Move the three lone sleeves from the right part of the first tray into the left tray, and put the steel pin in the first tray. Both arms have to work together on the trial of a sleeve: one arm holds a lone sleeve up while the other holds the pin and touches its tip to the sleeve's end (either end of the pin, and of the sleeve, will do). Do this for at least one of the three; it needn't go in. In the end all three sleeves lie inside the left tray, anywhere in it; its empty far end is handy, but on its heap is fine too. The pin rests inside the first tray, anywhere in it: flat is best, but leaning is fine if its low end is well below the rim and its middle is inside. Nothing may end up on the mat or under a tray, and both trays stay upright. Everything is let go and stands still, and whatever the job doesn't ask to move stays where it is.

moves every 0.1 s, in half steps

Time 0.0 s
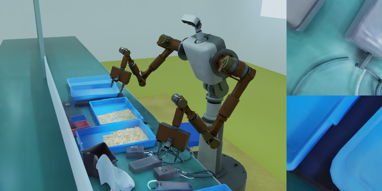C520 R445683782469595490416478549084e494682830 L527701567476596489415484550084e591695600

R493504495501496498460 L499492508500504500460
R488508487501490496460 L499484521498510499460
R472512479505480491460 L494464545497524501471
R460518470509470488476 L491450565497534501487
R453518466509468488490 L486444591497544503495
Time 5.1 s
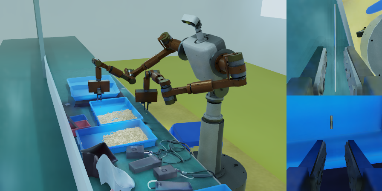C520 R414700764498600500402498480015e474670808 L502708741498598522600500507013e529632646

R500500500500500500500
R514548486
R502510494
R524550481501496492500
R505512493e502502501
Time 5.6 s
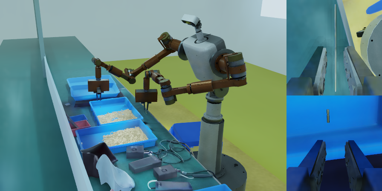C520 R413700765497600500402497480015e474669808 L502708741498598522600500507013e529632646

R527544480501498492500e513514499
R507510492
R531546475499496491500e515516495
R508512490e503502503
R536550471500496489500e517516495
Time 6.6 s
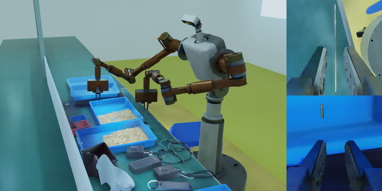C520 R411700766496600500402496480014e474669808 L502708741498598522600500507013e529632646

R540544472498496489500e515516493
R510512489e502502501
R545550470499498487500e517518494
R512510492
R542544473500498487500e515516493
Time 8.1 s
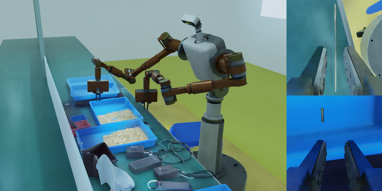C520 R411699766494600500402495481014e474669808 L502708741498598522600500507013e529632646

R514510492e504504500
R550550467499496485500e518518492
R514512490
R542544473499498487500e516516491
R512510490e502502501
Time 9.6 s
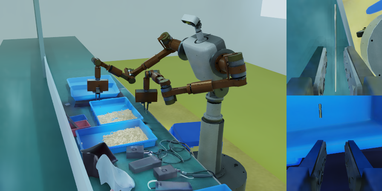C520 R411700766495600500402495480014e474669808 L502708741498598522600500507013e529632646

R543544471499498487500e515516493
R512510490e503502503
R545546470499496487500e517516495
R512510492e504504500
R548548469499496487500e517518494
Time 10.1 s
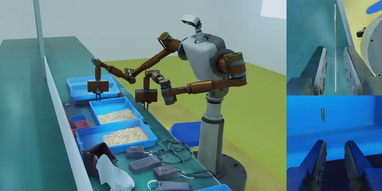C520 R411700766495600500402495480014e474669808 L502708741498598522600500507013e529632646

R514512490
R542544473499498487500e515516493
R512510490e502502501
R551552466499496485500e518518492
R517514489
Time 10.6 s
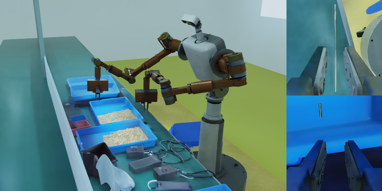C520 R411700766495600500402495481014e474669808 L502708741498598522600500507013e529632646

R543544471499496487500e515516493
R512510490e501502503
R552552464499496485500e518518492
R514512490
R543544471499498487500e516516491
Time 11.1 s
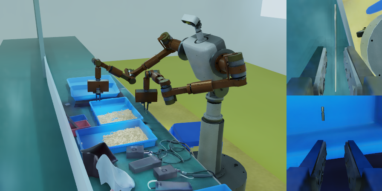C520 R411699767495600501402495481014e474670808 L502708741498598522600500507013e529632646

R513512488e502502501
R548550467499498485500e517516494
R512510492
R543544471499496487500e515516493
R514512490e503502503
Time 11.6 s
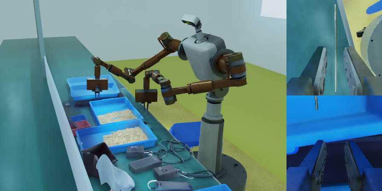C520 R410699767495600500402495481014e473669809 L502708741498598522600500507013e529632646

R552552464499496485500e518518492
R513510488
R543544471499498487500e516516491
R514512490e503502503
R548548467499496487500e517516495
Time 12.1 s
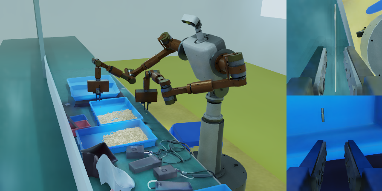C520 R411700766495600500402495481014e474670808 L502708741498598522600500507013e529632646

R512510490
R543544471499496487500e515516493
R514512490e501502503
R548548469499496485500e515516495
R512510492e503504497
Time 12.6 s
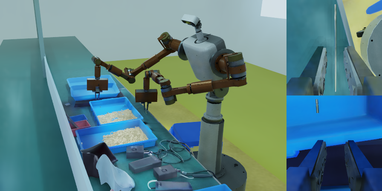C520 R411699766494600500402495480014e473669809 L502708741498598522600500507013e529632646

R550550467499496485500e518518492
R514512490
R542544473499498487500e515516493
R512510490e501502503
R552552464499498485500e518518492
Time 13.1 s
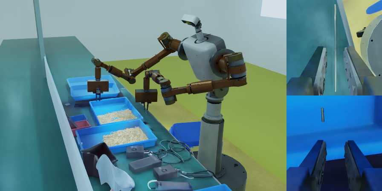C520 R411700766495600500402495480014e474669808 L502708741498598522600500507013e529632646

R514512490
R545544472499498487500e516516491
R512510490e501502503
R548548467499496485500e517518494
R514512490
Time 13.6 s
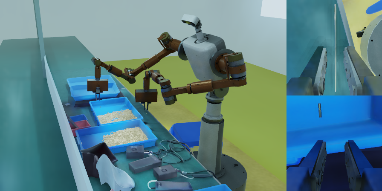C520 R411700766495600500402495480014e474669808 L502708741498598522600500507013e529632646

R545544472499496487500e515516493
R512510490e503502503
R552552464499496485500e520520492
R515512488
R545544472499498487500e516516491
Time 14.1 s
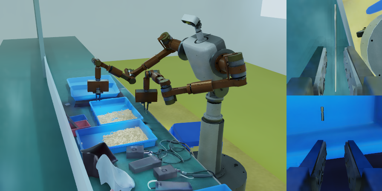C520 R410699767494600501402495481014e474670808 L502708741498598522600500507013e529632646

R512510490e503502503
R554552464499496485500e520520492
R517514489
R545544472499496487500e516516491
R513498488e502502488
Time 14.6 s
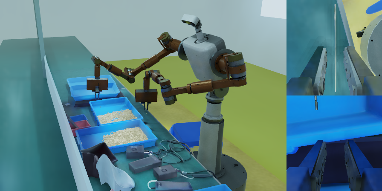C520 R411699767495600500402495481014e473669809 L502708741498598522600500507013e529632646

R555526461499496485500e516516474
R530498471500498494500
R500500500500500500500
R500500500500500500500
R506498500
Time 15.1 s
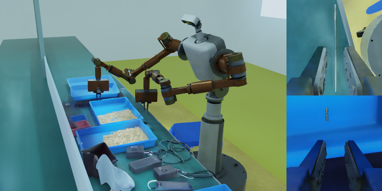C520 R414700764498600500402498480014e474670807 L502708741498598522600500507013e529632646

R510502491
hold
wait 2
R503500492
R507500488499498497500
R506508489
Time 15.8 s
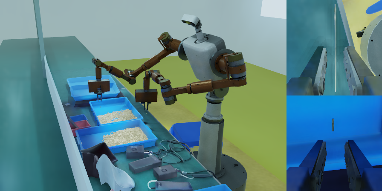C520 R415700763499600500402499480014e475670805 L502708741498598522600500507013e529632646

R505520491
R504526495
R502528501
R500524500
R500522500e510508489
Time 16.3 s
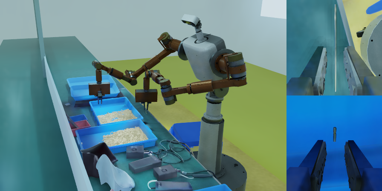C520 R415706762499600500402499479014e477672805 L502708741498598522600500507013e529632646

R500512500e506506489
hold
hold
hold
R500510500 L502510501
R500520500501498498500 L501520503
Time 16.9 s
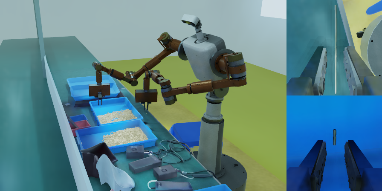C520 R415708762499600500402499479014e478673804 L502710741498597522600500507013e529632646

R500520500 L499520502
R500516500 L500512500
R500512500 L500510500
R500510500 L500510500
R500504500500500500495 L500506500500500500495
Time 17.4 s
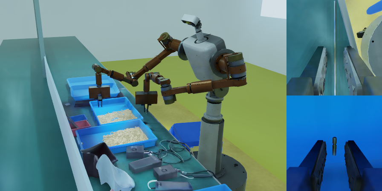C520 R415711761500600500402500478013e479674804 L502712742498597522600500507011e529631646

R500502500500500500495 L500502500500500500495
R500500500500500500495 L500500500500500500495
R500500500500500500495 L500500500500500500495
hold
hold
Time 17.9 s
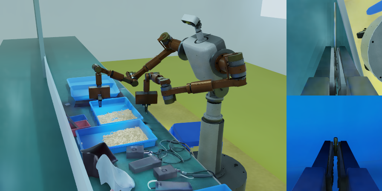C520 R415711761500600500402500478002e479674804 L502712742498597522600500507000e529631646

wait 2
R500490500 L501492498
R500482500 L503486499
R500460500 L506478502
R500440500e483484483 L511470504e489470500
R498444499e485484482 L511458504e485462499
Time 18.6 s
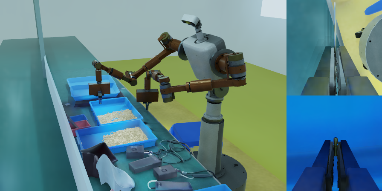C520 R416703762500600500402500479002e477672802 L504707742499597522600500506000e528627646

R498456499 L508448503
R498476499 L504458501
R498494499 L501468503
L500484500
L500494500
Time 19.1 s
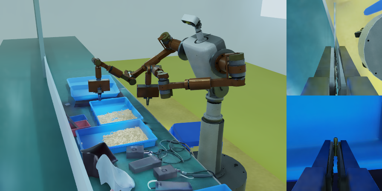C520 R415698761500600500402500478002e475670801 L505700742498598522600501506000e526622645

hold
hold
R507498498498498499500 L500490500504496501500
R511498498496496499500 L500480500506490502500
R525496496492490497500 L489464500517476506500
R536494494489486494500 L479448499526464510500
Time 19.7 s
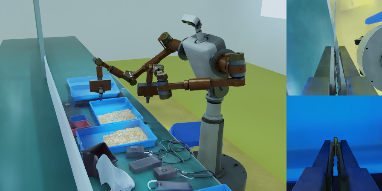C520 R419698761502600496404501473002e476671802 L504694743492595530598502520000e524622639

R545494493488482493500 L444462490523468508500
R550494493485480494500 L412482485519474507500
R550494491485480494500 L400498482517476506500
R550494491486480493500 L403506481515478506500
R550492493486480493500 L400508482515478506500
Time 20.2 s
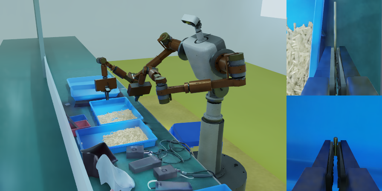C520 R432696759509598484410501456002e481676805 L482691739478588542591503542000e522624629

R550492493486482493500 L402510483515478506500
R548494492486482493500 L407510485514478503500
R545494493487482495500 L412508489514480503500
R534494493491488497500 L436508500509486503500
R524496494494492498500 L459508508506492502500
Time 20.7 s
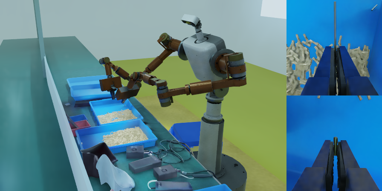C520 R442694757517596476417500444002e486679806 L460693737467582546582500557000e523628629

R514496492 L470508517
R510496491 L475508521
R508498490 L484508522
R506498489 L488508521
R504498495 L493504512
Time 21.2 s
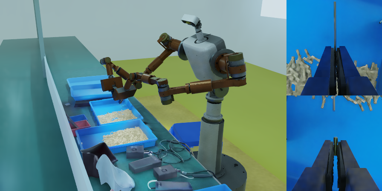C520 R445694755517595475418500442002e487680805 L455695741467582547581500558000e525628637

L498500506e498490506
Le496490499
hold
hold
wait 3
R503498497
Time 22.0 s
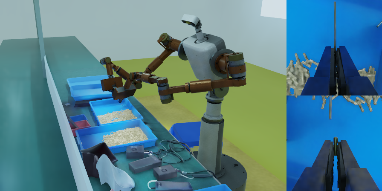C520 R445693755517595475418500442002e487680804 L454694742467582547582499558000e525627638

R506496496
R508496496
R508496496
R506496496
R503498497
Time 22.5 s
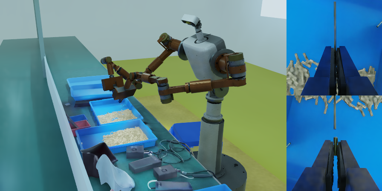C520 R446692754517595475418500442002e487680803 L454694742467582548582499558000e525627638

R501498496
hold
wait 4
R503500499
hold
R503500499
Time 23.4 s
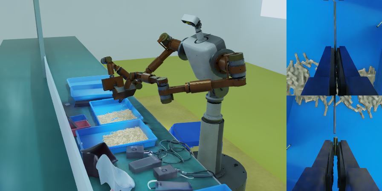C520 R447692753517595475418500442002e487680803 L454694742467582548582499558000e525627638

R503500497
R503500497
hold
R503500499
R503500497
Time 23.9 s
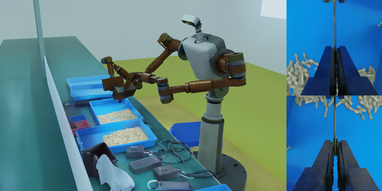C520 R447692753517595475418500443002e487680803 L454694742467582547582499558000e525627638

hold
hold
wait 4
L509496488496500499500
L516494478493500495500
L515496459488500491500
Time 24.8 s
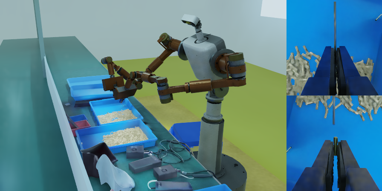C520 R448692752517595475418500442002e487680802 L457694739469584545582499558000e524625635

L513500441484500490500
L512508411478500485500
L511516385472500479500
L508518390472498479500
L508518403475498482500
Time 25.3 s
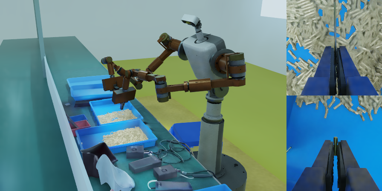C520 R448692752517595475418500442002e487680802 L460697714483595524581499558000e521621629

L507522434483500489500
L504524461491500495500
L505528476
L505530481
L503530486
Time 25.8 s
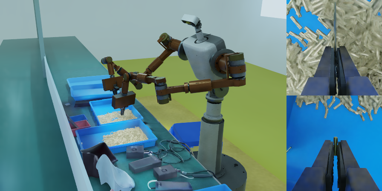C520 R448692752517595475418500442002e487680802 L461704706487597519581500558000e521623626

L503528491
L502516494
L501504498
hold
hold
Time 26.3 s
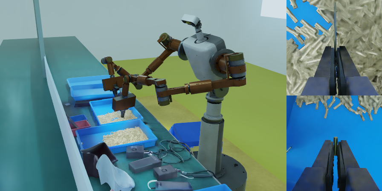C520 R448692752517595475418500442002e487680802 L461707705487597519581499558000e522625625

L501500498498500499514
L501500498498500499514
L501486498500500500505
L501474496500498500500
L503446492502494501500
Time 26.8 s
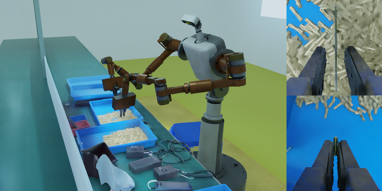C520 R448692752517595475418500442002e488680802 L462703704487597518581500559014e521623623

L502422488502492501500
R503500486498502499500 L508420467501492503500
R506498472497504501500 L519426449501490503500
R516498438496510505500 L532454414501488503516
R524500411495514507500 L543480390501488503516
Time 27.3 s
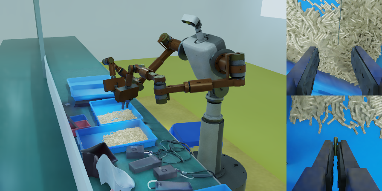C520 R450692744514595472415498447002e490681796 L468686691483597519575500566028e519615603

R531500386495516509500 L547494377500488500500e526530367
R534498372494518511500 L549496377500488500500e536540373
R536498366492518510500e540506425 L551496378501488503500
R536498366492518510500e541502428 L551496378501488503500
R536498368492518510500 L549496377501488503500
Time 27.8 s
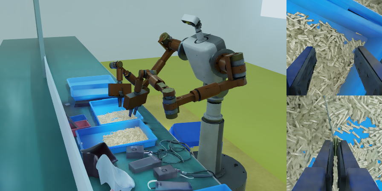C520 R458692710500594466408487464002e501683777 L481685660480596518568500573030e530622570

R536496366492518510500 L550498376502486501500e570534390
R536498366494518511500 L550498376502486501500e579538395
R536496366494518511500 L553498379502488501500
R537498371492518510500 L551498378499488502500
R535498376492518510500 L551498378499486502500
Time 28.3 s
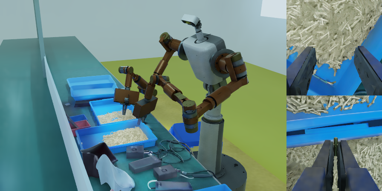C520 R467692676484591461405476482002e513681759 L495684628476596517559500580030e551626543

R529508404495514507500 L551496378502486501500e608520414
R521516431496508505500e511492481 L552498376502488501500e616522421
R515528452e499500497 L548502392502488501500
R511534466 L542500404500490500500
R510538474 L528498436500494500500
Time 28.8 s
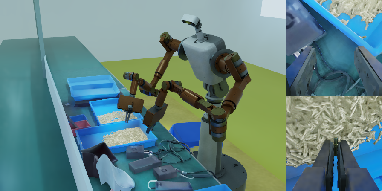C520 R471698661479589460405472488002e517679753 L506682601473595516551500586030e575627525

R508542477 L517500459500494500500e542510484
R509536482 L508500484e520520499
R507530486e493502506 L504504495
R503516491e489502507
R501504498
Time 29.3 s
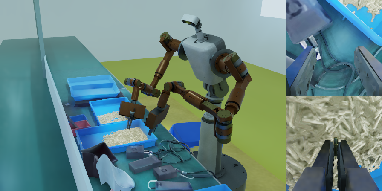C520 R474705656480589460405473487002e518680754 L508682598473595516549500587030e581628523

hold
hold
hold
hold
R500500500500500500513
R500500500500500500513
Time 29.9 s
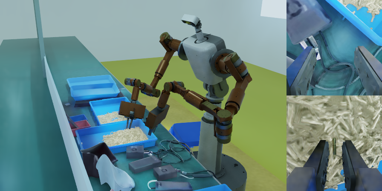C520 R474705656480589460405473487012e518680754 L508682598473595516549500587030e580628523

R499488502500500500505
R496474505
R492448516
R489430524
R470446553507494498500e448484509
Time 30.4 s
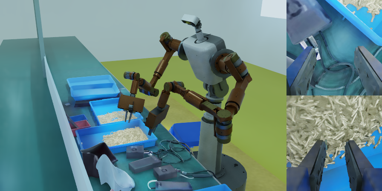C520 R472694661480590460405473487015e513678753 L508682598473595516549500587030e580628523

R456468580516488497500e432486524
R439490601520486497500
R437502609519484494500
R433506614520486492500
R435506613522486493500
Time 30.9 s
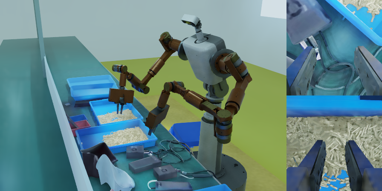C520 R456692688489596475407482469015e497675763 L508682598473595516549500587030e580628523

R437506613518484496500
R437506613516484497500
R434506614517486500500
R435506613516486502500
R441510602514486503500
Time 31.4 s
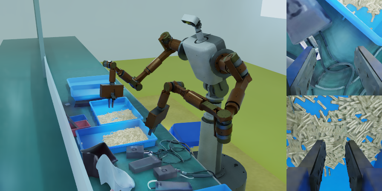C520 R440693717492599488412488454015e485674777 L508682598473595516549500587030e580628523

R449514592513488500500e477500551
R465524566511492498500e491502531
R477532545508496495500
R488540527507498492500
R493546519508500490500
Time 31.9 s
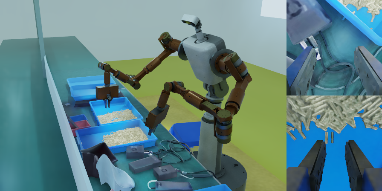C520 R433701730498600497415496448015e482674785 L508682598473595516549500587030e580628523

R495540513507500494500
R497532509504500495500
R499518504e512506492
R500504500e510504489
hold
